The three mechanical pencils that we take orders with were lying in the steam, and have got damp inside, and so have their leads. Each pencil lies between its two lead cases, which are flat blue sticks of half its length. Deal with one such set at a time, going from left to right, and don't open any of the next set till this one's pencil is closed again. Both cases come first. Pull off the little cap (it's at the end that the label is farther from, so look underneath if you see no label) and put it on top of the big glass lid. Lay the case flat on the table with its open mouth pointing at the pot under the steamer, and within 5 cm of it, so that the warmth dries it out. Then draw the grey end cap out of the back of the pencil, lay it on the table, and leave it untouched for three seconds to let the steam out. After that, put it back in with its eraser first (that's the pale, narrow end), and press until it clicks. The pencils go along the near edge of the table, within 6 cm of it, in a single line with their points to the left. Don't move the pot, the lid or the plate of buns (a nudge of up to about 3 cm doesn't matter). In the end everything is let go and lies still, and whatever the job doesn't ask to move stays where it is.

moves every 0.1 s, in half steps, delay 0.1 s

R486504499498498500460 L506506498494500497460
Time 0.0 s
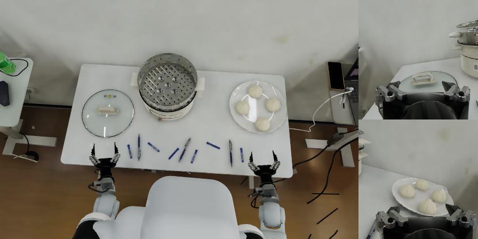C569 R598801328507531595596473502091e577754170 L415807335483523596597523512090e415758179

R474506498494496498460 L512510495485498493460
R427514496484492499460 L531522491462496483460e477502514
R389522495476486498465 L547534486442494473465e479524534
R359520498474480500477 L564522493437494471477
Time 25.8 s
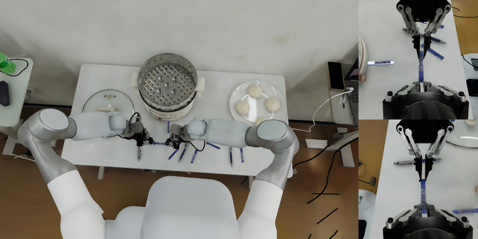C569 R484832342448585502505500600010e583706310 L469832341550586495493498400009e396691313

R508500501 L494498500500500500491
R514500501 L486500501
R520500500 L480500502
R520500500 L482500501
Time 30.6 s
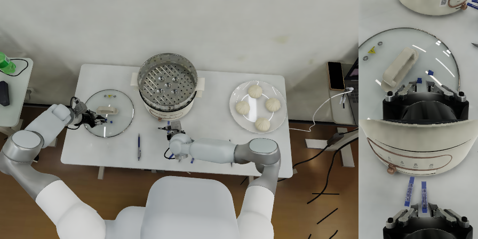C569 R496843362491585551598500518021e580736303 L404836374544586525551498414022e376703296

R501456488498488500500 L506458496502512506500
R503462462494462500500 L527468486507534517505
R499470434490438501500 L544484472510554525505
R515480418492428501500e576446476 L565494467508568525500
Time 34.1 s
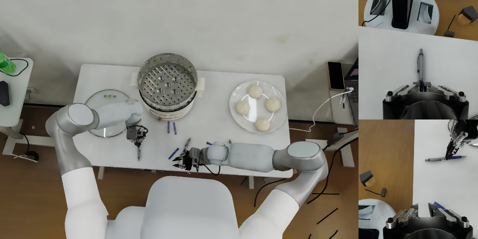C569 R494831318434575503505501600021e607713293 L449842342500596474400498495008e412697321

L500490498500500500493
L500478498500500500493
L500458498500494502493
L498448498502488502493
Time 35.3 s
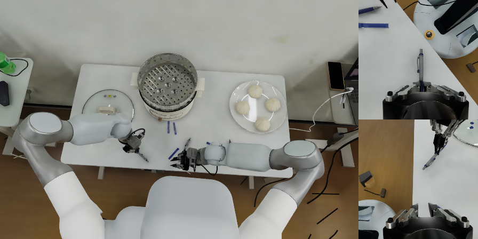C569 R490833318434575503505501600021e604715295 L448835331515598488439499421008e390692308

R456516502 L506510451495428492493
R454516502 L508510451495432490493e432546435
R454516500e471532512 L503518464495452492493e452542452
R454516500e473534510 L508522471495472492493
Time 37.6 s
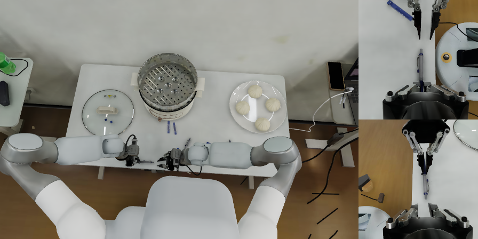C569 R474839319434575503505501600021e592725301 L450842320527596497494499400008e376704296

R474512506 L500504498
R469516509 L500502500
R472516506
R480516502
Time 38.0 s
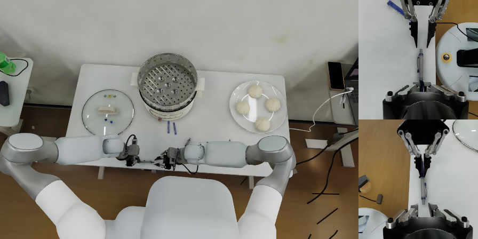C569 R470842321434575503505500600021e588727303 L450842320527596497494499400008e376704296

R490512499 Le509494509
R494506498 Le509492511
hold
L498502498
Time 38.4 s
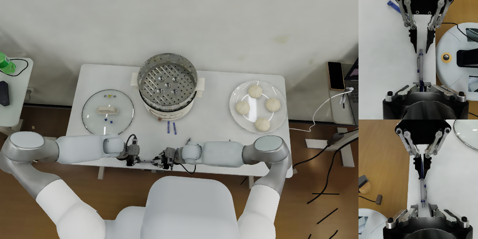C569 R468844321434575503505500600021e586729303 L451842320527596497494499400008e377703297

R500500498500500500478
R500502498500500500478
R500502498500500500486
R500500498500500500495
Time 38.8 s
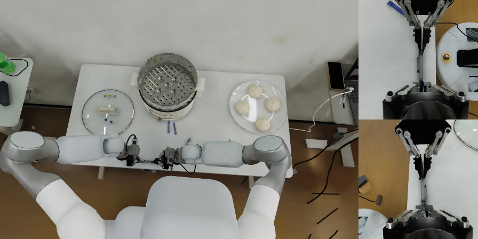C569 R468844321434575503505500600005e586729303 L451842320527596497494499400008e377703297

R500500498500500500495
R502500498500500500495
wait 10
R502500500
R510500499
R516502499
R522502498
R524502500
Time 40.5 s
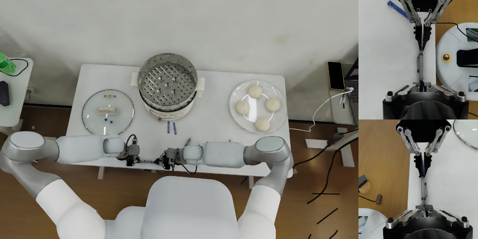C569 R470844321434575503505500600005e587729302 L451842320527596497494499400008e377703297

R524502500
R522502500
R516502505
R510502505
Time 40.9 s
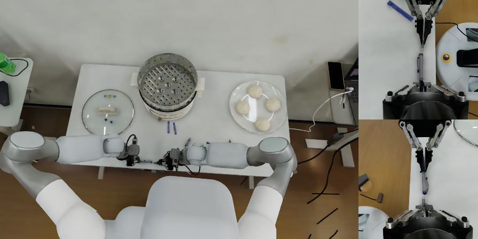C569 R473844320433575502505501600005e589728302 L451842320527596497494499400008e377703297

R506502505
R504504506
R504504506
R504504506
R504504506
R504504506
R504504504
R504504504
R504502504
R504502504
R504502504
R504502504
R504502504
R502502502
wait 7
R502498502
R502496502 L500502500
R502496502
R500494498
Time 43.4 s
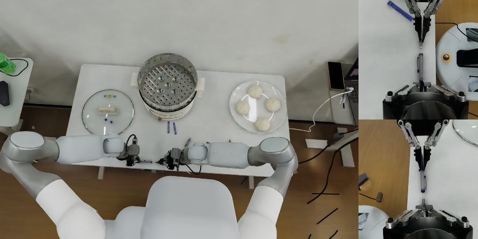C569 R474844321434575503505500600005e590727301 L451842320527596497494499400008e377703297

R498496496500500500515
R496496494500500500515
R495496492498500502513
R495496486498498502505 Le509492509
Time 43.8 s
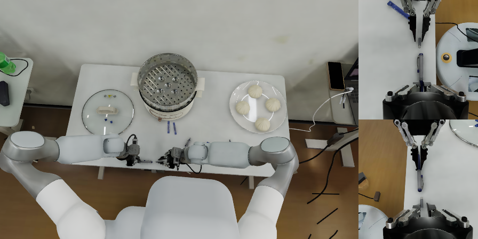C569 R475844323434575505506499600017e591727301 L451842320527596497494499400008e377702298

R499490484 Le509492511
R505484488
R508480497
R504478504
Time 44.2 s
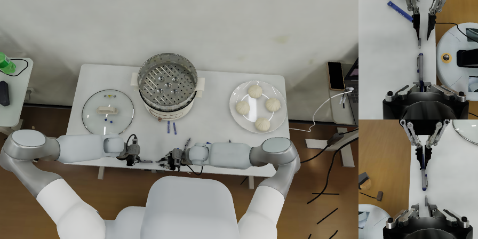C569 R476843320434575503505500600019e592726301 L451842320527596497494498400008e378702299

R500484502
R496490502
R494492502
R494492502
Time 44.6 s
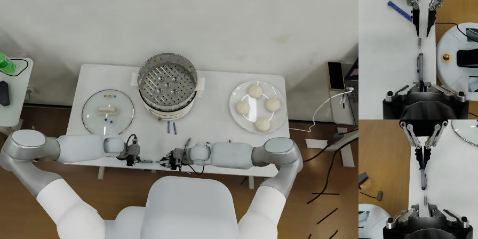C569 R477842320434575503505500600019e593725300 L451842320527596497494498400008e378702299

R494492502
R494492502
R494492502
R494494502
R496496502
R498498500
hold
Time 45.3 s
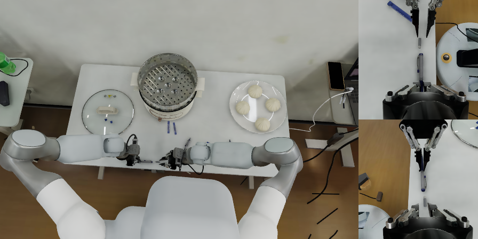C569 R477841321434575503505500600019e593725301 L451842320527596497494498400008e378702299

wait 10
R498504502
R496508502
R494514504
R494520504
R496518502
R498516500
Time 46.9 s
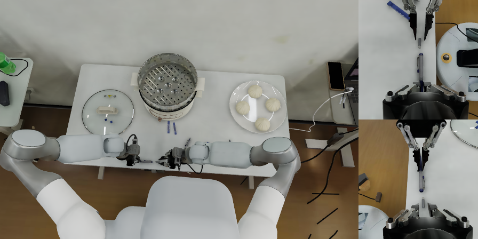C569 R476843322434575504505500600019e591726301 L451842320527596497494498400008e378702299

R498510498
R500506498
R500506498498500500481
R502506498498500500481
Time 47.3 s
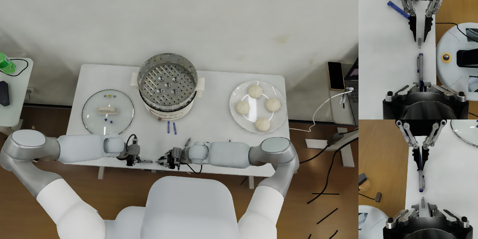C569 R475844322434575503505500600015e591727301 L451842320527596497494498400008e378702299

R502506498500500498488
R502504498
hold
R502504498
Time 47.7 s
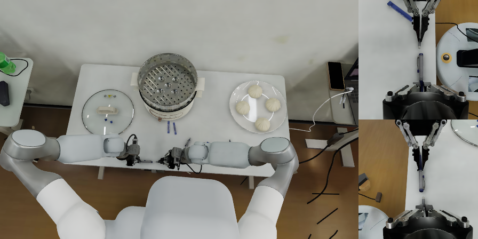C569 R475844322434575503505500600005e590727301 L451842320527596497494498400008e378702299

R502504498
R502502500
R504502500
R504502500
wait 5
R502498498
R500494498
R498488498499500490495
R492484499499500484495
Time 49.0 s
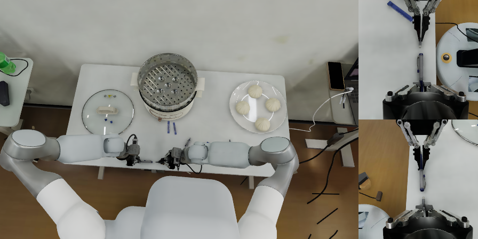C569 R476844321435576503505501600005e590726302 L451842320527596497494498400008e378702299

R484484499501498482495
R478482498501498482495
R474486500501498490495
R472490500502498498495
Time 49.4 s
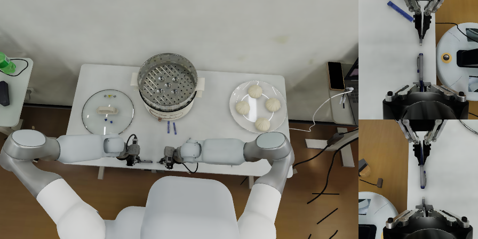C569 R476843321447585502505501600005e585723305 L451842320527596497494498400008e378702299

R480496504
R482496505e481490512
R484496503e485490509
R488496505
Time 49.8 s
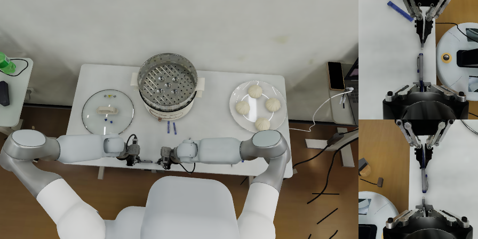C569 R474843320448586502505501600005e582723307 L451842320527596497494498400008e378702299

R490494505
R492494505
R492494505
R492494505
R492496505
R494496502
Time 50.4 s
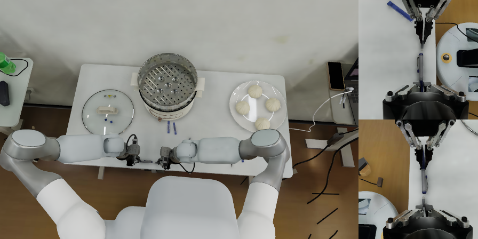C569 R473843321448585502505501600005e582722308 L451842320527596497494498400008e378702299

R496496502
R496496500
hold
hold
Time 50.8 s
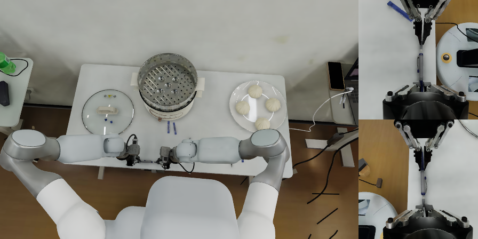C569 R473843321448585502505500600005e581722308 L451842320527596497494498400008e378702299

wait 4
R498500500
R496500500e489488509
R496500500e487488509
R498502502
R496502502
R496502502
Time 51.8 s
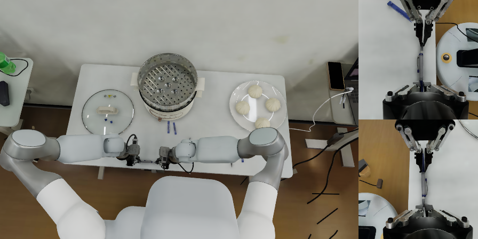C569 R472843321448585502505500600005e580721309 L451842320527596497494498400008e378702299

R494500500
R496500500
R494500500
R496500500
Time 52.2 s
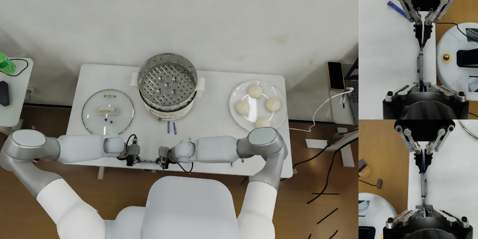C569 R471843321448585502505500600005e579721309 L451842320527596497494498400008e378702299

R496500500
Re492494505
Re492494505
hold
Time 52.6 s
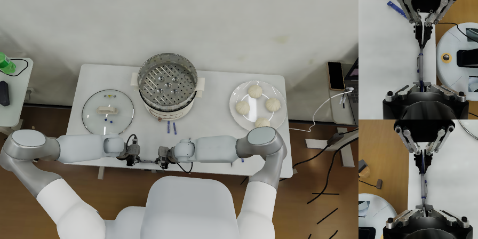C569 R471843321448585502505500600005e578720309 L451842320527596497494498400008e378702299

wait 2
R500502500
R500504500
R500504500
R500504500
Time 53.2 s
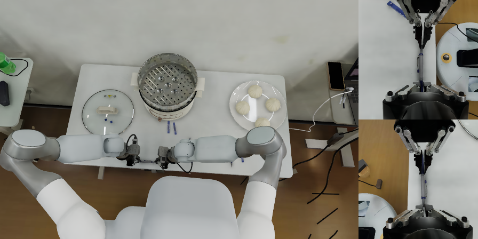C569 R471843321448585502505500600005e578720310 L451842320527596497494498400008e378702299

R500504500
R498504500
hold
R498502500
hold
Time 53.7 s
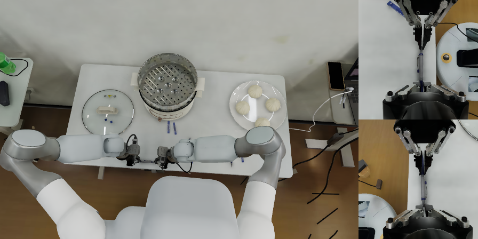C569 R470843321448585502505500600005e578721310 L451842320527596497494498400008e378702299

R498502500
R498502500500500502495
R498502500500500506495
R496504500501500514495
R496504498499502518495
R496502498499502518495
R496502498499502518495
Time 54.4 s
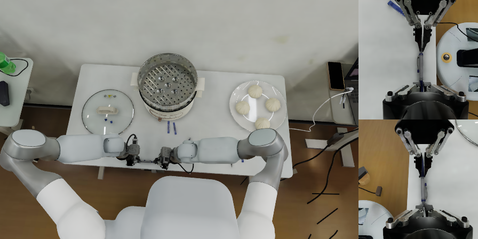C569 R469843321440580503504500600005e580722308 L451842320527596497494499400008e378702299

R498502498499500512495
R496502498498500506495
R494502498
R492502499
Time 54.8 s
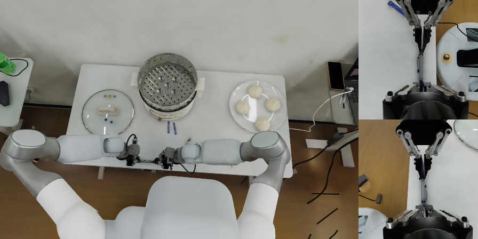C569 R468843321434575503504500600005e583725306 L451842320527596497494499400008e378702299

R492500499
R492500499e502510496
R496500496e505510494
R500502496
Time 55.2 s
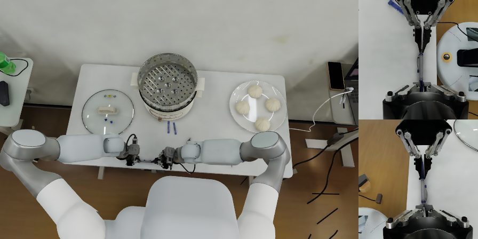C569 R468843322435576503504500600005e583725306 L450842321527596497494499400008e378702299

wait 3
L502502496
L502502496
hold
hold
L502502496
L502502496
L502502496
L502502496
L502502496
L502502496
R500498496 L502498496
R500496496 L502496496
R500496496 L502496498
R500496498 L502496498
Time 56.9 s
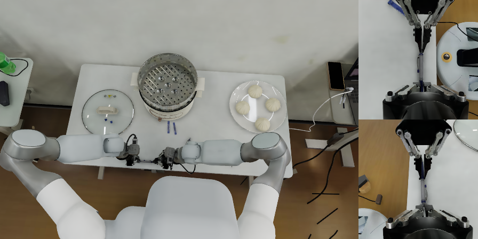C569 R468843321434575503505501600005e583726306 L450842320527596497494499400008e378701299

R500496500500500500518 L502496500500500500515
R500498500500500500518 L502496500500500500515
R500496502502500500515 L502494500500500500513
R502498502 L504492502
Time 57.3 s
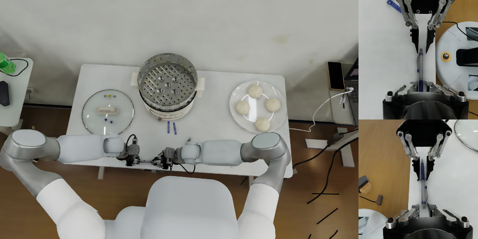C569 R467843321434575502504501600019e584726306 L450842320526596497494498400019e378701299

R504482502500502500500 L502478502
R506470503 L500464502
R511466507491516493505 L493452533499500490505
R517470507483530485505 L487446557499500482505
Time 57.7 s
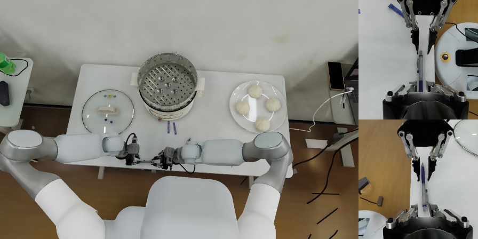C569 R467839321434575503507502600022e585724305 L451837320528596496493497400022e377699297

R518478503472550480500 L466450603502498474500
R522490504468564477500 L462452624501498468500
R520498496468568477500 L459468610502496476500
R519500492470572476500 L468482579503496486500
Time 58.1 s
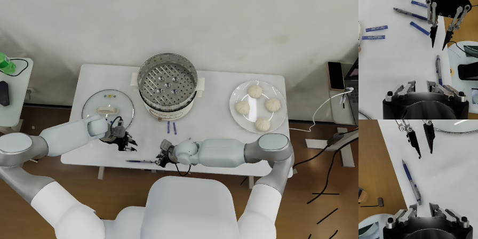C569 R473836322450586510546516587026e586726304 L446827337546588494492498400026e373696293

R517500491476574480500 L485496531500498494500
R513500489480574480500e464532505 L495498512
R515502487484574481500e458534503 L504500500
R514500495488574481500 L504500500
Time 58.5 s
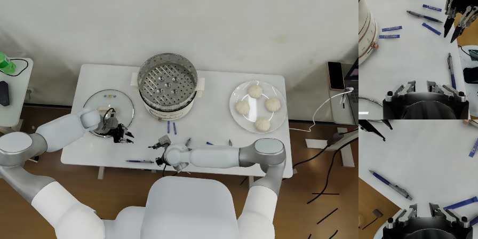C569 R479836322473595518588516545026e582735302 L443826344550586495494498400026e373697293

R513502489493576485500 L504500500
R513502491499578484500
R513504489503578484500
R511504491507576485500
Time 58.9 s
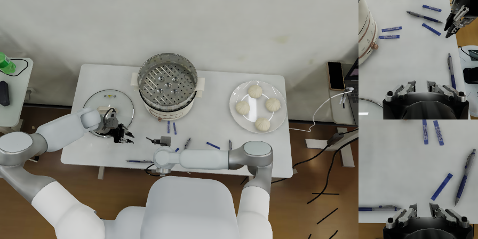C569 R484835322498597525599505488026e573742302 L443826344550586495493498400026e374697293

R509504491511572489500
R511506493513568489500e427456542
R510504499511544491500e441448543
R503494516511518493500
